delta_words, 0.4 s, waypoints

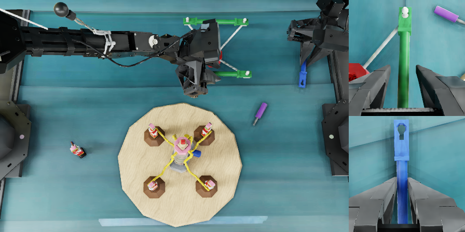R 359 753 374, -10 90 -43, -98 0 22, 11. L 110 689 315, 77 64 0, 0 0 -100, 28. Camera 775, 1 96 28, 100 -1 0

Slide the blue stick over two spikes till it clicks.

R left 42 up 39 away 3 tipaway 1 ccw 3 close 11 L right 0 tipaway 0 open 1
